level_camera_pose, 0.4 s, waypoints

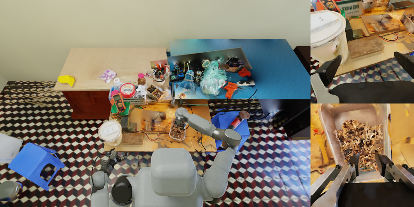R 193 1333 601, 8 100 3, 92 -6 -39, 33. L -272 1242 392, 25 58 77, 96 -4 -28, 100. Camera 1421, -1 84 54, 100 1 0
R548833400508600503592494461033 L432811348525558577596496472100

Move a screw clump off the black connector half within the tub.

R549834400512599504599489490045
